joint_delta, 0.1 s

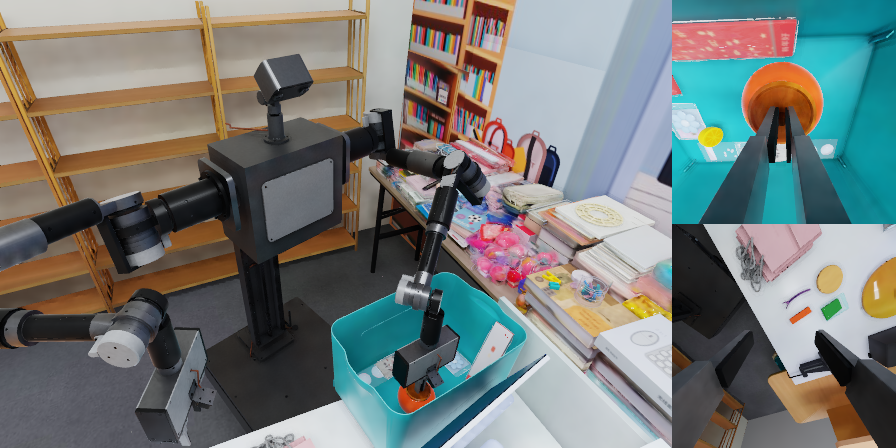R joints 22 26 -11 -109 102 95 -2, 436 -469 301, 0 0 -100, 72 -69 0, 54. L joints -14 103 38 -65 -124 61 -53, 595 7 109, 0 0 -100, -19 -98 0, 5. Torso joints 530. Base. Camera 901 -538 997, -62 55 -56, 66 75 0

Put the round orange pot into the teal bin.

R500500500500500500500499 L525501500509525495495495
